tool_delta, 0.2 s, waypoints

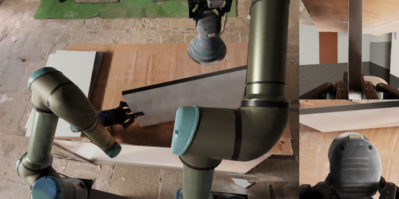R 115 618 619, 0 100 -1, -100 0 -6, 75. L -191 898 406, 99 0 16, -16 0 99, 20. Camera 1073, -14 88 45, 99 16 0

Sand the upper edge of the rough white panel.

R534563456500499492460 L500500500500500500480
